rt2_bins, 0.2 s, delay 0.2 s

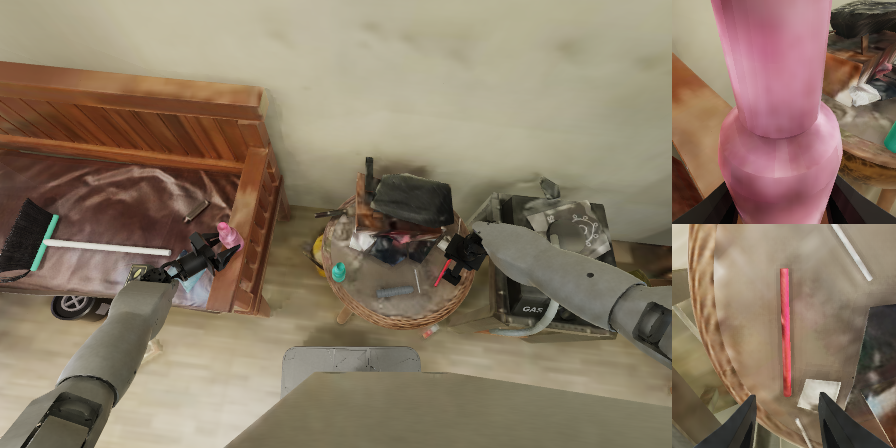R 428 -310 128, -1 1 -100, 58 82 0, 39. L 454 351 230, 63 -72 -29, -75 -66 0, 50. Base. Head 0 68. Camera 159 60 1115, 37 0 -93, 0 -100 0

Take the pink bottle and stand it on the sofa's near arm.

0 128 128 127 128 128 129 140 128 127 128 128 128 128 149 128 128 128 128 128
